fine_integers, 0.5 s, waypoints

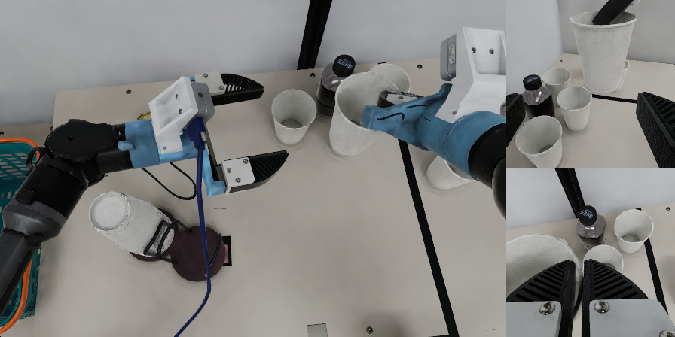R 383 -253 302, 70 6 -71, -9 -98 -17, 7. L 379 -79 277, 17 -96 -23, -98 -18 1, 95. Camera 166 -40 720, 32 -3 -95, -11 -99 -1
38280,-25284,30161,-27832,2219,-11388,665,37915,-7947,27671,15256,-12648,11958,9494

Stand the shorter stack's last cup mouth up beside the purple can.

36117,-31952,29627,-28043,4223,-11775,0,37577,-7689,27739,15250,-12681,11913,9560
